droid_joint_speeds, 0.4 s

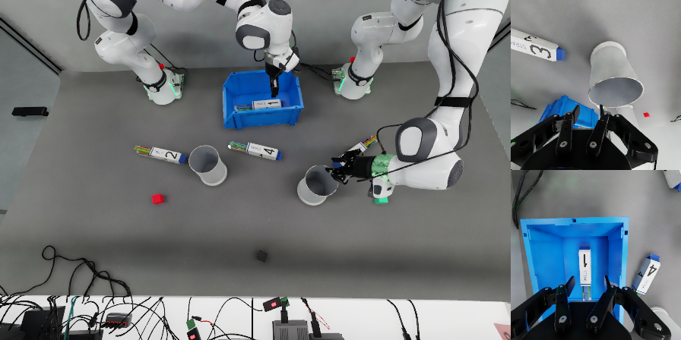R joints 43 24 36 -106 -15 122 -6, 142 83 185, -1 -1 -100, 100 6 -1, 66. L joints 1 21 -11 -105 -33 104 -51, 519 295 207, -37 -52 -77, 82 -57 0, 47. Camera 801 35 941, -34 -4 -94, 0 100 -4

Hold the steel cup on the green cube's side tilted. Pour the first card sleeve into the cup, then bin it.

[0.05, -0.01, 0.00, -0.07, -0.01, 0.08, 0.02, 0.26, 0.00, 0.00, 0.00, 0.00, 0.00, 0.00, 0.00, 0.48]
